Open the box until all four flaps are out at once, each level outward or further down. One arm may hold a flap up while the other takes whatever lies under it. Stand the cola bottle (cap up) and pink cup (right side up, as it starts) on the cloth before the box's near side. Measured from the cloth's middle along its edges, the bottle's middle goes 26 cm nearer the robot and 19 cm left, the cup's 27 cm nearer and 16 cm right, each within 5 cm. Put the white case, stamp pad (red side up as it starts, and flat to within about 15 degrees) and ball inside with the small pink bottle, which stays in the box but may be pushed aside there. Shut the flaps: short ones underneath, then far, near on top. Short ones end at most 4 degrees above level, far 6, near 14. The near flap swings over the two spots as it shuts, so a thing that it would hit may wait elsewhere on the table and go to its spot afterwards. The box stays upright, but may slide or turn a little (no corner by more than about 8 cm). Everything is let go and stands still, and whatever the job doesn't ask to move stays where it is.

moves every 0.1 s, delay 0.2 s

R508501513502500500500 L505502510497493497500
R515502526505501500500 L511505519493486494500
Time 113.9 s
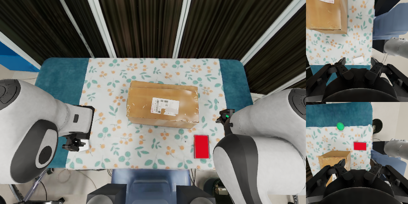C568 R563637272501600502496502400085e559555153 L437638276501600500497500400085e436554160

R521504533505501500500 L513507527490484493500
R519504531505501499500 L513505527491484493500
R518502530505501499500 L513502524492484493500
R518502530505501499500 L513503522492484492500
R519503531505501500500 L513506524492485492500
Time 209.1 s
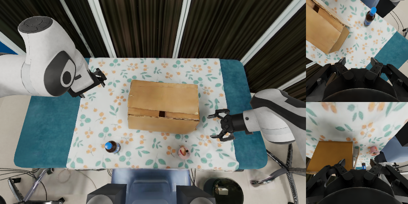C568 R569680285429571499501499400085e572551211 L437643320500600499416500445085e431548204

R500515486
R497513492500498499500
R495513493
R495518490
R497514493
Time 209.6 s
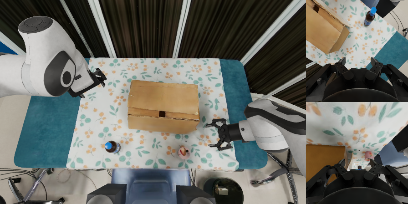C568 R568689277430571496505499400085e573552214 L437643320500600499416500445085e431548204

R497509497501499500500
R496508498
R496508498
R496508498
R497507499
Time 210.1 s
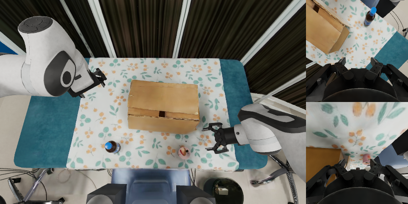C568 R566694274430571495506499400085e574553217 L437643320500600499416500445085e431548204

R496507499500499500500
R497507499
R498504500
hold
hold
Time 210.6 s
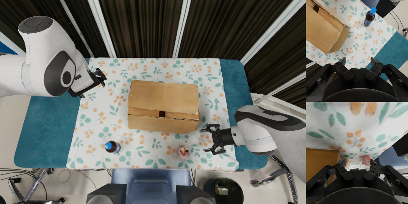C568 R565697273430571494507499400085e575554219 L437643320500600499416500445085e431548204

hold
R489509505501498500500
R478519509500497500500
R478521509499497500500
R484511506
R489500503
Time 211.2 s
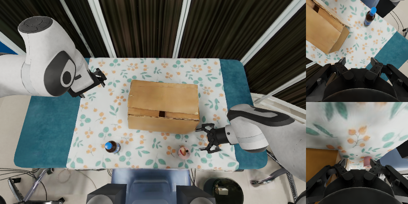C568 R557703275430571491511499401085e574555222 L437643320500600499416500445085e431548204

R491493486501497500500
R496489471500493500500
R502484464500493501500
R503471463500491502500
R502463460499489502500
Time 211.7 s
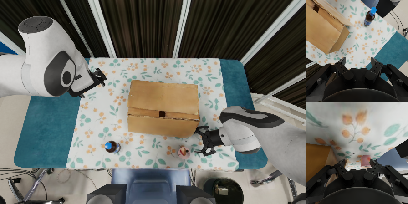C568 R554700267430570487518500402085e571553217 L437643320500600499416500445085e431548204

R502450466499491502500
R503446473499493503500
R503444486499496502500
R503444494
R503444508
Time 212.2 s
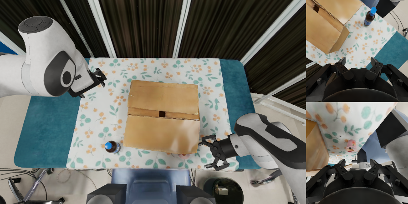C568 R555675252430567476533500405085e564547194 L437643320500600499416500445085e431548204

R504445516
R505452529
R505458536
R504472537
R503482534
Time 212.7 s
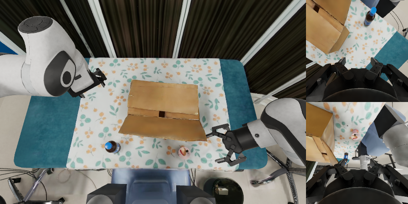C568 R557648264430568476533501405085e559547184 L437643320500600499416500445085e431548204

R502489530
R502491532
R502494534
R503497534
R503502534
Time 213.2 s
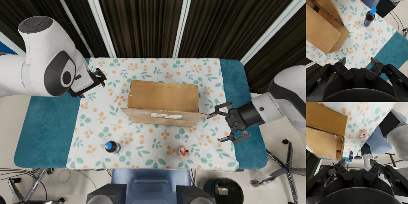C568 R559642281430568476533500405085e564547197 L437643320500600499416500445085e431548204

R502506534
R502509534
R502514532
R503517529
R503520528
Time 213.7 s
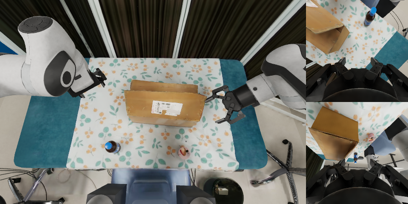C568 R560645299430567476533500406085e569551213 L437643320500600499416500445085e431548204

R502523525
R501526523
R501521515
R501513509
R501508506
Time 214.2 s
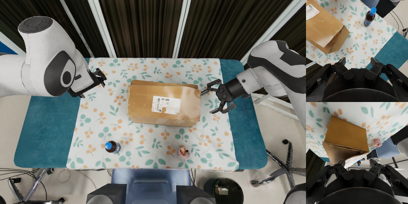C568 R560658311430567475533500406085e573557226 L437643320500600499416500445085e431548204

R501509505
R500512506
R512500497501500498500
R523489488501500496500
R526484483501500495500
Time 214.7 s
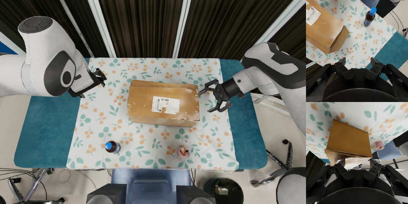C568 R561662313431568476533500406085e574558228 L437643320500600499416500445085e431548204

R517491486503500490500
R509499491505499484500
R506498491506500480500
R508497489506500481500
R507500492503500489500
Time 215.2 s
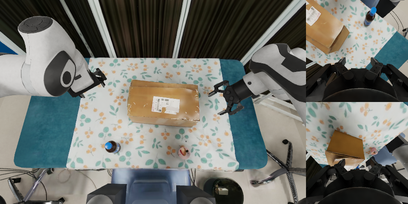C568 R570657308447583482533500406085e571553218 L437643320500600499416500445085e431548204

R506501493502500491500
R508501496503500489500
R506498493504501488500
R502498493502501493500
R506500495502500493500
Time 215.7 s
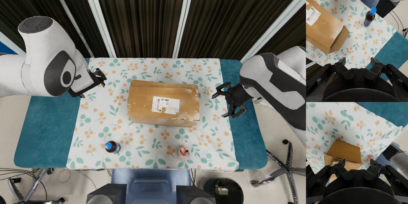C568 R574656305466593488533500406085e566549207 L437643320500600499416500445085e431548204

R507501497502500491500
R505499494503500489500
R503498493503500491500
R504500496502500496500
R502501498
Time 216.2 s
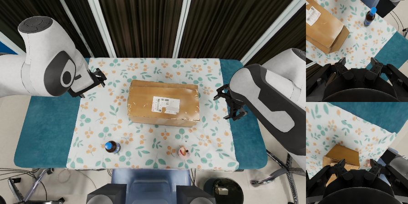C568 R576655303480598493533500406085e563548201 L437643320500600499416500445085e431548204

R502501500
hold
hold
hold
hold
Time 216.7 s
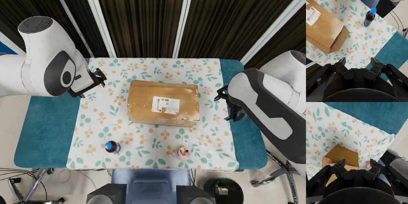C568 R576655302481598493533500406085e563547199 L437643320500600499416500445085e431548204

hold
hold
hold
hold
hold
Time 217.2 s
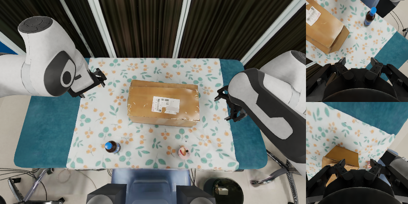C568 R577655302481598493533500406085e563547199 L437643320500600499416500445085e431548204

hold
hold
hold
hold
hold
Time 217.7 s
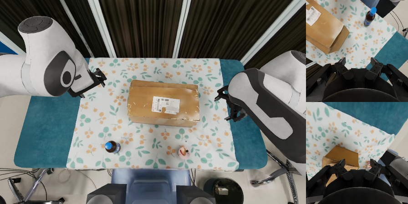C568 R577655302481598493533500406085e563547199 L437643320500600499416500445085e431548204

done
